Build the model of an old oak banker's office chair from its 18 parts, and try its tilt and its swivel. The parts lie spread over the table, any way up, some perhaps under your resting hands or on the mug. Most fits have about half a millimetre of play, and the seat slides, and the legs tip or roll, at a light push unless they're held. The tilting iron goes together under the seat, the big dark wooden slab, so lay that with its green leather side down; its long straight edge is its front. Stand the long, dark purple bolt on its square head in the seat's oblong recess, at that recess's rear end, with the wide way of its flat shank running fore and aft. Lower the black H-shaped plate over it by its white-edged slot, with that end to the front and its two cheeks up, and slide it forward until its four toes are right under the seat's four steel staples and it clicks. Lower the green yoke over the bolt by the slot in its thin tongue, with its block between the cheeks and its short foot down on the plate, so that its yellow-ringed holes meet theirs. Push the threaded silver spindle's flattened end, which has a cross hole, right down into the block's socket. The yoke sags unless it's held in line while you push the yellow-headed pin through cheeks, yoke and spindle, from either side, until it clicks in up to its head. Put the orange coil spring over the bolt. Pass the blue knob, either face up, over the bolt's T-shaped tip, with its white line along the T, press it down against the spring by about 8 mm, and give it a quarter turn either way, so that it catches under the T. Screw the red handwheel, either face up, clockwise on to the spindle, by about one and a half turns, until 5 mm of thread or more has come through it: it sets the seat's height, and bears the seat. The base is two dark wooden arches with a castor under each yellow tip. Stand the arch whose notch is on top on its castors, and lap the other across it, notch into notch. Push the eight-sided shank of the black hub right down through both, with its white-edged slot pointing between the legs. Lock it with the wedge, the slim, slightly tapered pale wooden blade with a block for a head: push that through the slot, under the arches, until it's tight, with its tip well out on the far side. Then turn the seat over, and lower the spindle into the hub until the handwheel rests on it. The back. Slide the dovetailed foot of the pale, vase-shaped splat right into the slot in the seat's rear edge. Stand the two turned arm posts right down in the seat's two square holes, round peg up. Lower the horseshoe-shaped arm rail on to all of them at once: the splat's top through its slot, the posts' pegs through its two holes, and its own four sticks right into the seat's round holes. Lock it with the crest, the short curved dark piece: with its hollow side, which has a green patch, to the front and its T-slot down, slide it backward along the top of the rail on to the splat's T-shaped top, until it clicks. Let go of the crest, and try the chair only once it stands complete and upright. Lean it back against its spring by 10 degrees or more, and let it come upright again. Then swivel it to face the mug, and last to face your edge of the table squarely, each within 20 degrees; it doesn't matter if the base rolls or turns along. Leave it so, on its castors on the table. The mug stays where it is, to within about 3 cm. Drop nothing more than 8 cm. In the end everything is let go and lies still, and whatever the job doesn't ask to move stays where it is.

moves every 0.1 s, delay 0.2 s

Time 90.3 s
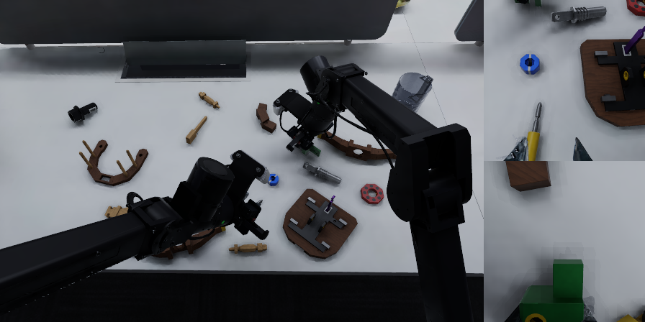C557 R532669374482597518571500571035 L501651326554569547573489432029

R484478467502453511490 L505491514466484464500
R480485459506447515490 L507491512465486466500
R478488455509446518490 L508492510466489469500
R477489454512449520490 L509495507470492475500
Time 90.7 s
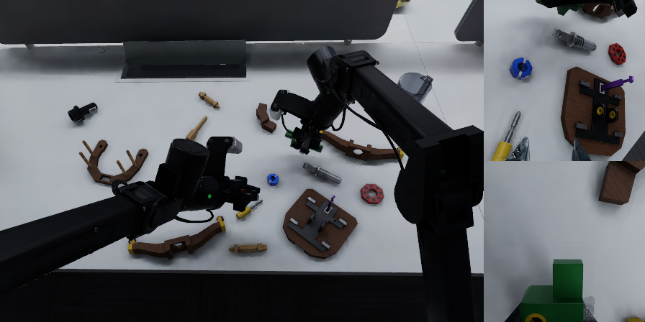C557 R528661366467594507534505594035 L501649331571559537570440461028

R477488454514453521490 L510495508475494479500
R479487458514463519490 L511496507482496484500
R481486463512472517490 L511498505487498488500
R485486473509482512490 L507497503493499493500
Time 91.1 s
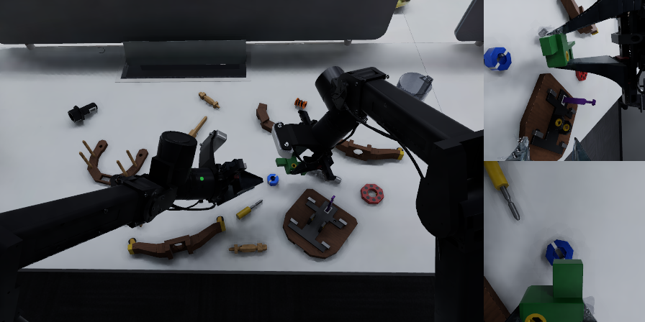C557 R522659348448585490476496597035 L504648334583548528551414495028

R489487481506489509490 L504497502498500496500
R493491490503495506490 L502497502
R495493495501497504490 L501498502
R496494498501499503490
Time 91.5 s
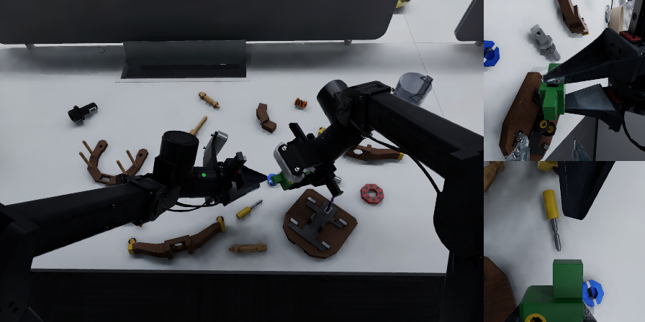C557 R518656339440579486457484589035 L506648335586543526544410503028

R496494498
R496494498
R497495498
R497495497
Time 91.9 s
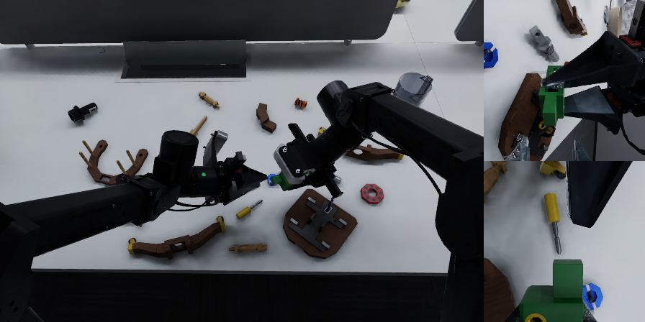C557 R518656339440579486456482588035 L506648335587543526544410503028

R497494498
R497494498
R497494498
R497494498
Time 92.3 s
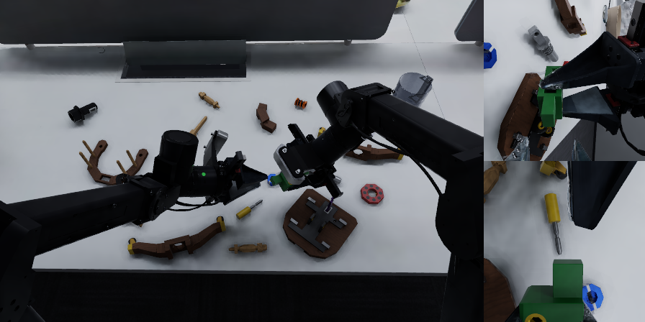C557 R518656338440579486456482588035 L506648335587542526543410503028

R497494498
R497494498
R497495498
R498497499
R499498499
R499498498
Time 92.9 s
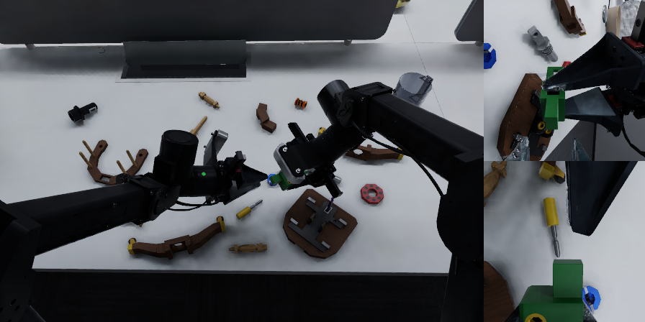C557 R517655338439578486456481588035 L506648335587542526543410503028

R499498498
R499498499
R499498499
R499498499
R499498499
R499498499
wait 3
L507503502
L513506504500501500500
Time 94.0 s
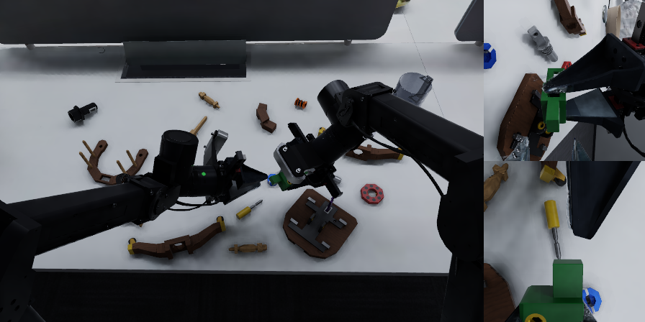C557 R517655338438577486457482588035 L506648335587542526543410503028

L512506504
L510504503
L508503504
L508504503
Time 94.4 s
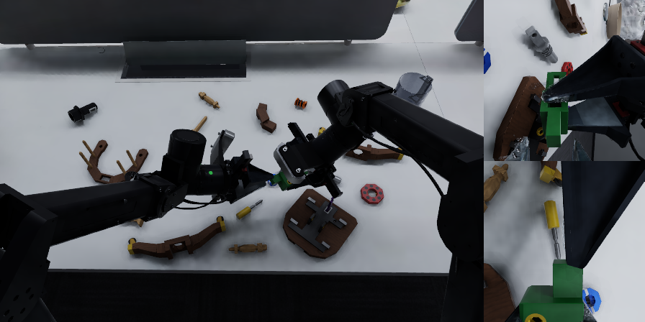C557 R517655338438577486457481588035 L510650336588542524543410503028

L506504503
L506503502
L506503503
L507503503
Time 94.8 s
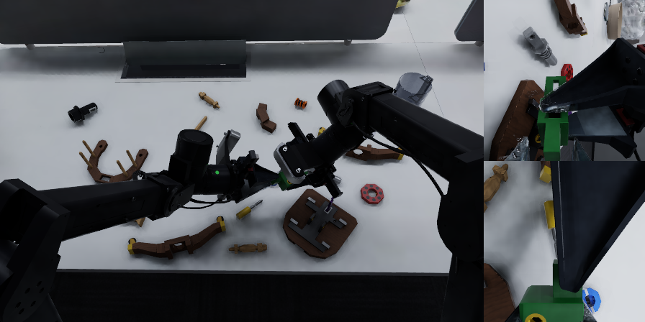C557 R517655338438577486457481588035 L512651337588542524543410503028

L506503503
L503502502
hold
hold
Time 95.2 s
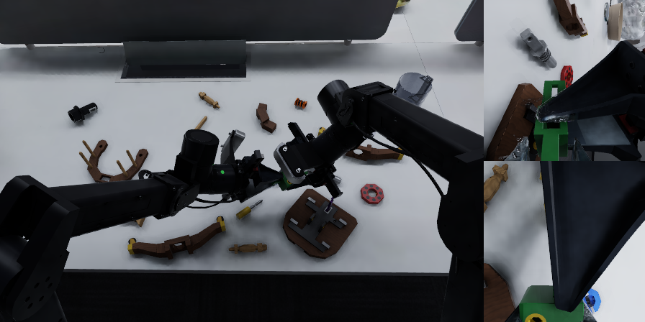C557 R517655338438577486457481588035 L515652338588542524543410502028

hold
L500501501501499500472
L500500501500500500472
L500500500500500500479
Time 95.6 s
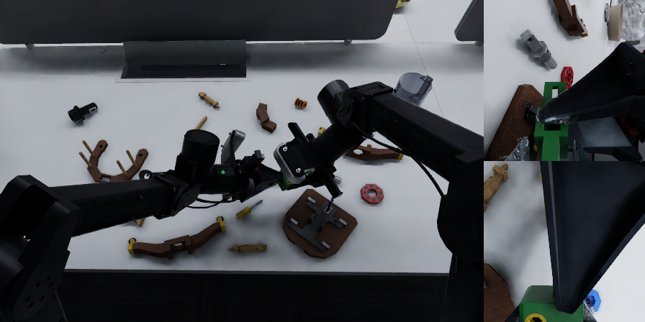C557 R517655338438577486457481588035 L515652338587542525543410502025

L500500499500500500479
L500500500500500500479
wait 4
L500500500500500500514
L500500500500500500507
hold
hold
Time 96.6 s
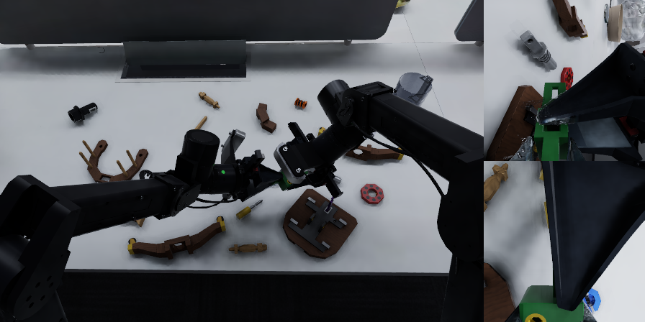C557 R517655338438577486457481588035 L515652338587542525543410502026

hold
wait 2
L493497498
L488495497
L490496496
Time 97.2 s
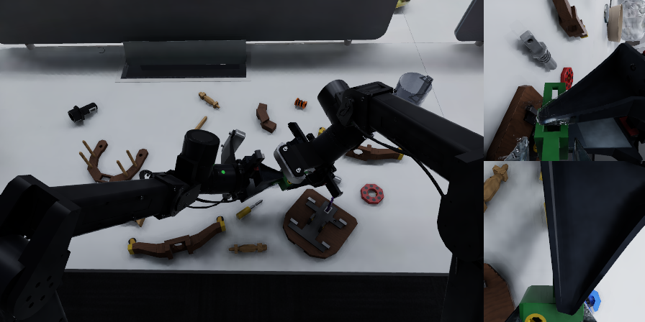C557 R517655338438577486457481588035 L515652338587542525543410502028

L490496496
L490496494
L490495494
L491496495
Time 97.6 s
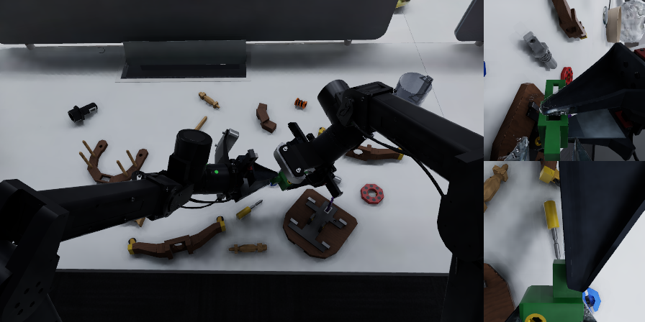C557 R517655338438577486457481588035 L511650338587542526543410503028

L494499495
L494499495
L493498495
L492497496
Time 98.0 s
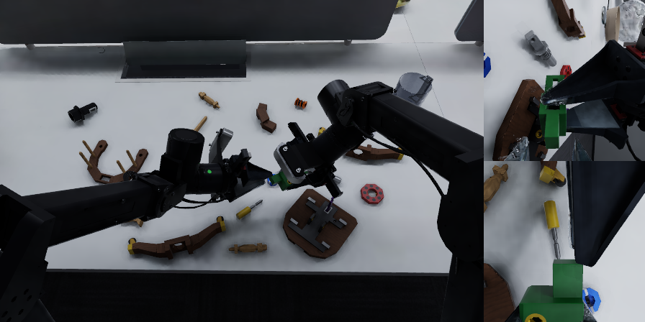C557 R517655338438577486457481588035 L509649337587542526542409502028

L493498496
L496499495
L498500496
L499500496
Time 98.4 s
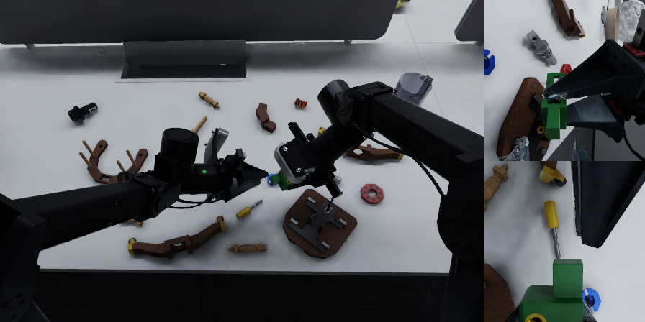C557 R517655338438577486457481588035 L507648336587542526542409502028

L499500496
L499500497
L499500497
L499500497
L499500497
L499500497
L499500497
hold
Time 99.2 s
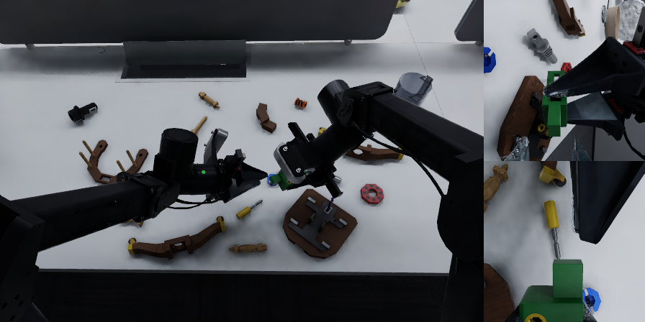C557 R517655338438577486457481588035 L506648336587542525542409502028

hold
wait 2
R499499491502496499490 L495495500500501499500
R498497481504493498490 L489490500499501498500
R496495472510481496490 L484486499498503495500
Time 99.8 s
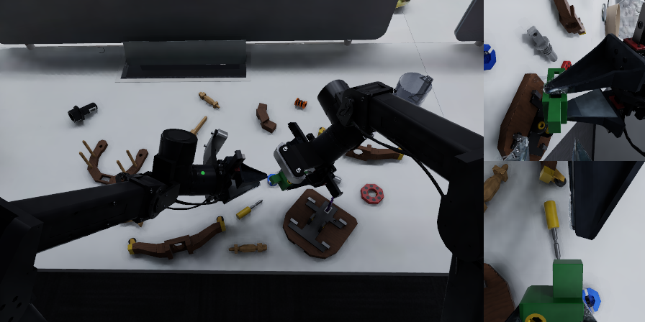C557 R517655338438577486456481588035 L506648335588542524542409502028

R495494470515470495490 L482485496497505492500
R492495468517461499490 L478483490495505490500
R490496468516457503490 L474479485493505489500
R482497474506471510490 L471477472493495497500
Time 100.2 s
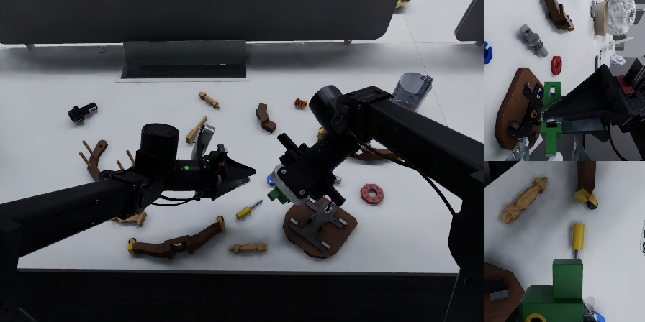C557 R515652328445581481434472570035 L500643335591536521536407503028

R475497479495485515490 L469480461492486505500
R471498486487499515490 L480492460497480516500
R472500490485506511490 L489507467500478523500
R477500495489507507490 L499519474502482524500
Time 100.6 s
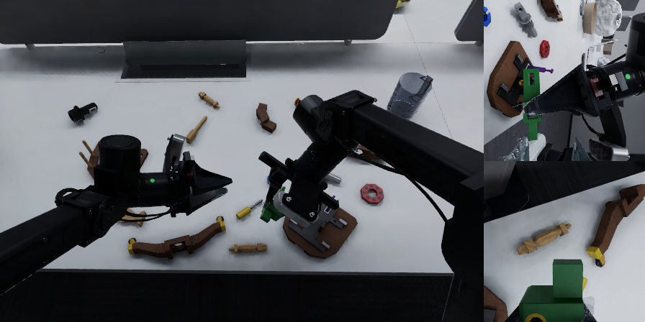C557 R508650319443575468421459545035 L489633323590535526533406511028

R481501497492506504490 L503524479502486521500
R489501499495504501490 L506523488501491514500
R495501499496502501490 L507518494501494507500
R498502499 L503510501501496503500
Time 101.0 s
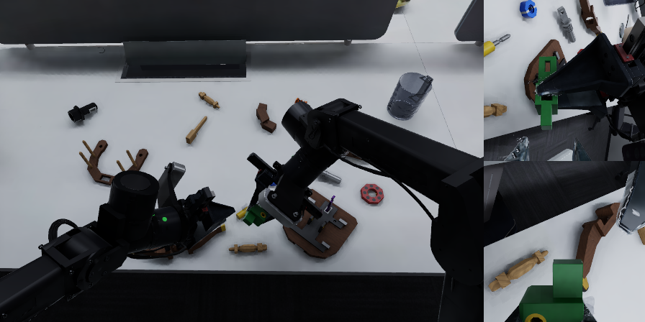C557 R500650317435567464427458554035 L491638311573555541555418515028

R499502499 L501503503
L500499504
L500500504
L500500504
